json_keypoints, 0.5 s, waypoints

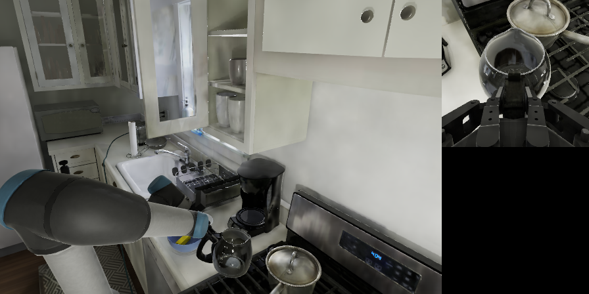R 242 -317 213, -31 -56 -77, -88 48 1, 26. Camera -487 102 882, 79 -49 -35, -53 -85 0
{"arm": {"points": [279.2, -249.7, 304.7, 262.0, -328.2, 212.6, 221.1, -306.1, 213.2]}}

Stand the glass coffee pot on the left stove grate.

{"arm": {"points": [254.6, -224.2, 301.3, 207.6, -295.7, 216.6, 192.3, -282.8, 216.5]}}
